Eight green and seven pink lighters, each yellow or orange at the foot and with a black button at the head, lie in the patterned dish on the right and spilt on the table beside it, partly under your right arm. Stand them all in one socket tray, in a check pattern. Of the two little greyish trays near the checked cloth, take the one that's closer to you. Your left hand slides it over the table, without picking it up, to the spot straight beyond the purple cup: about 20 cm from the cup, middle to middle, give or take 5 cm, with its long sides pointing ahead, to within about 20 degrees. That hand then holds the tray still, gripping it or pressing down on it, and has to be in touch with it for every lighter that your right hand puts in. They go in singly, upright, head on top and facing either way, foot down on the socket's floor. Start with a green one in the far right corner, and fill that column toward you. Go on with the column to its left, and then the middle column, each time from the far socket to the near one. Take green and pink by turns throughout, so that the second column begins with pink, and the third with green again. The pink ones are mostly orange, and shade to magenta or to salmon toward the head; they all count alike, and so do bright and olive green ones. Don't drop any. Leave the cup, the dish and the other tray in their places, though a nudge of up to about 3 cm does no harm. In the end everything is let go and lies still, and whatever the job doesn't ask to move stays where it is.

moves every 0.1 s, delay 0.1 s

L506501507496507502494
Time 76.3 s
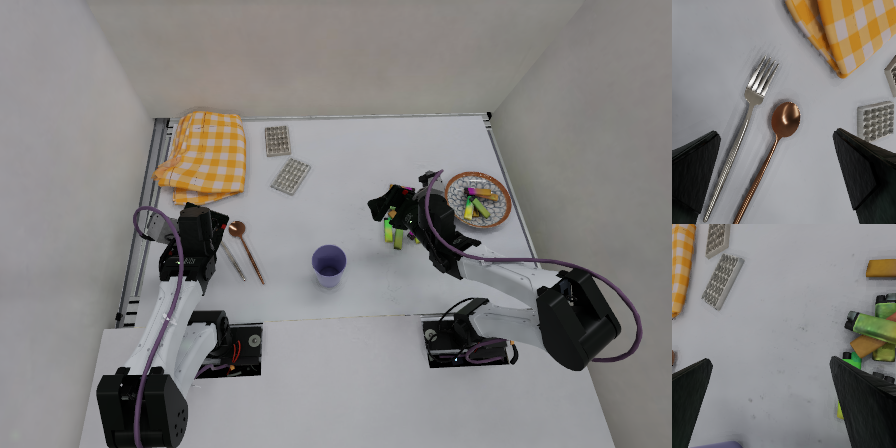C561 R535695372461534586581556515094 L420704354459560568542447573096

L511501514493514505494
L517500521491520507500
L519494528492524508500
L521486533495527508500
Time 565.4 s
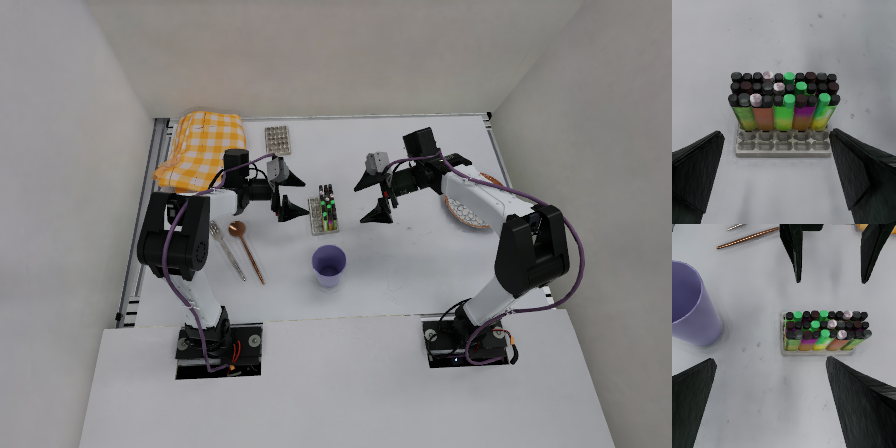C561 R516685365408537487485499599087 L483702382597519514515499401090

L499504500
L499504500
L499504500
L500504500
L500504500
L500504500
L499503500
hold
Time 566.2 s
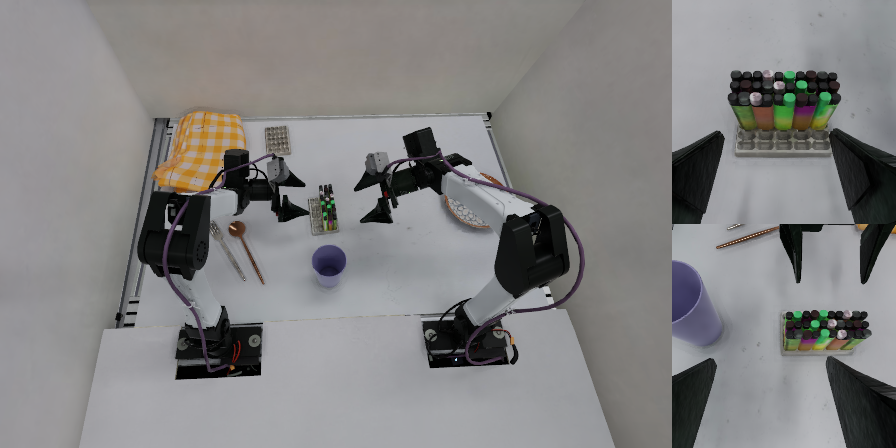C561 R516685365408538487485498599087 L483703382597519514515498401090

hold
hold
hold
hold
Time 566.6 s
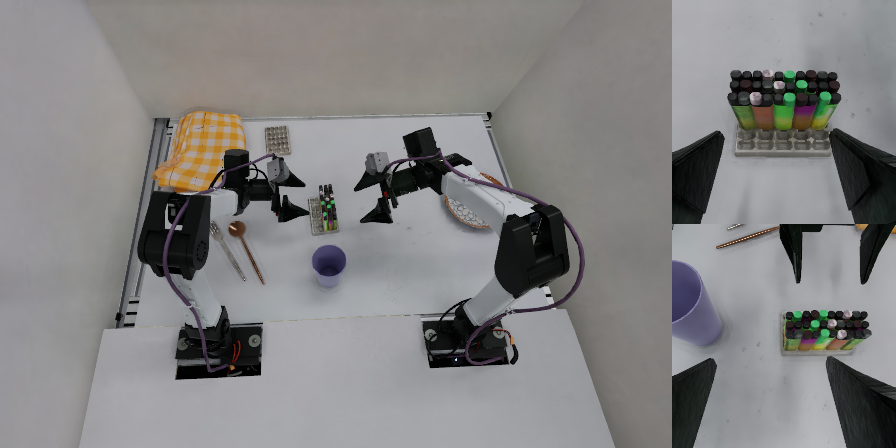C561 R516685365408538487485498599087 L483703382597519514515498401090

hold
hold
hold
hold
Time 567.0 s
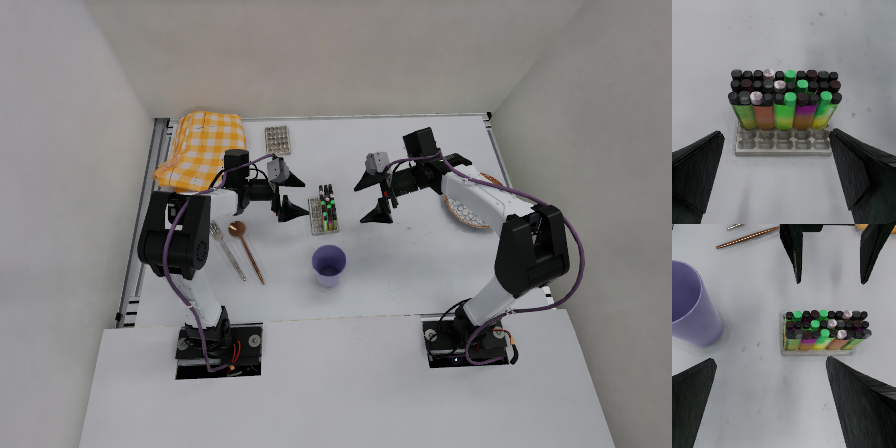C561 R516685365408538487485498599087 L483703382597519514515498401090

hold
hold
hold
hold
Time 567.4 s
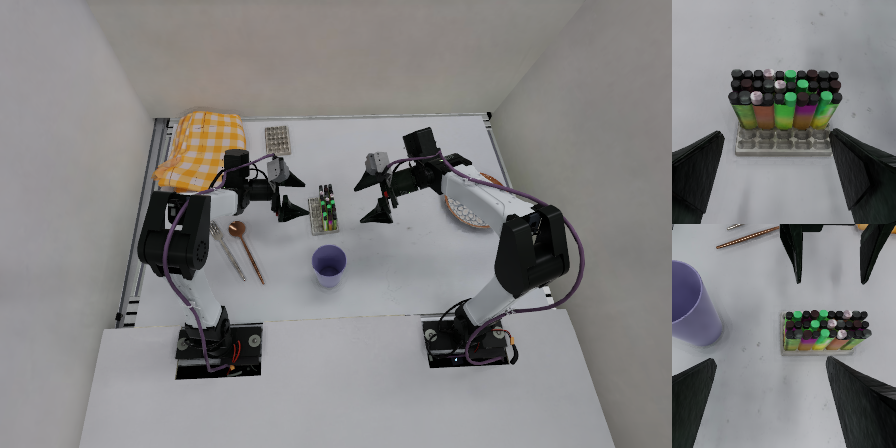C561 R516685365408538487485498599087 L483703382597519514515498401090

done
